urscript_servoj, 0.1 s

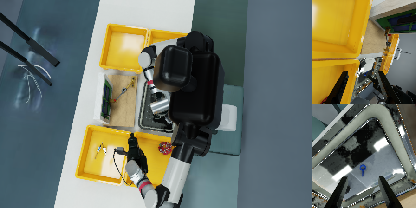R joints -86 -15 98 -103 128 -75 67, 128 44 52, 1 0 -100, 63 78 0, 63. L joints -35 92 -61 -108 -23 -21 -68, 273 244 127, 24 -66 -71, 24 -67 71, 63. Camera 127 276 1457, 3 -20 -98, -99 -14 0
servoj([-1.4992, -0.2547, 1.7157, -1.7965, 2.2376, -1.3100, 1.1772]) # right
rq_move(2) # right
servoj([-0.6123, 1.6001, -1.0615, -1.8769, -0.4088, -0.3605, -1.1793]) # left
rq_move(3) # left

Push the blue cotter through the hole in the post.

servoj([-1.4992, -0.2525, 1.7168, -1.7951, 2.2386, -1.3104, 1.1779]) # right
rq_move(116) # right
